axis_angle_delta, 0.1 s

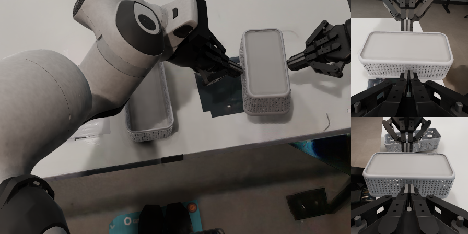R 671 -266 123, 1 80 -60, 100 -5 -5, 1. L 669 -138 112, -6 -79 -60, -100 3 6, 1. Camera 170 6 863, 47 -3 -88, -6 -100 0

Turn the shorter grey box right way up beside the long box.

right position: -0.4 2.1 0.2; rotation: 0.87 0.20 0.46 5.4; gripper: 0.0
left position: -0.4 -1.6 1.5; rotation: -0.98 0.14 0.12 4.5; gripper: 0.0
